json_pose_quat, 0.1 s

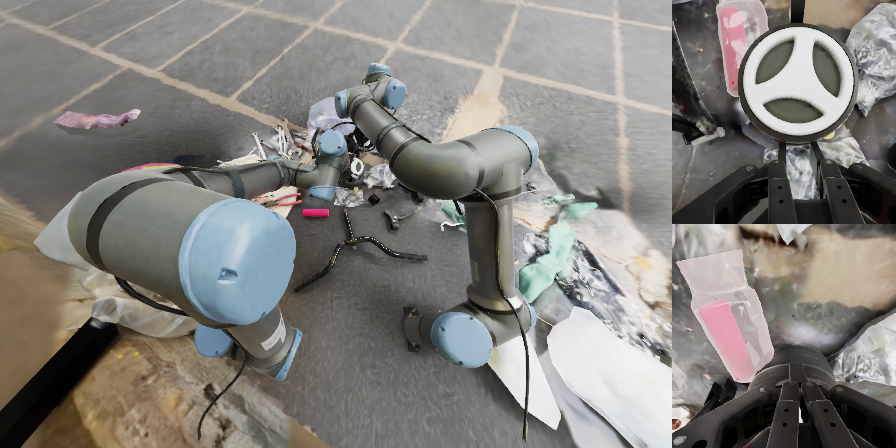R 704 -74 75, -36 16 -92, -37 -93 -1, 1. L 568 -18 71, 31 -14 -94, -38 -93 1, 25. Camera 67 -8 747, 40 3 -92, 3 -100 -2
{"right": {"position": [0.704, -0.074, 0.075], "rotation": [0.044, -0.962, 0.185, 0.195], "gripper": 0.001}, "left": {"position": [0.568, -0.018, 0.071], "rotation": [0.038, 0.967, -0.190, 0.166], "gripper": 0.025}}

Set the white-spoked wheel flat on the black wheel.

{"right": {"position": [0.703, -0.073, 0.073], "rotation": [0.043, -0.961, 0.185, 0.199], "gripper": 0.000}, "left": {"position": [0.568, -0.018, 0.070], "gripper": 0.024}}
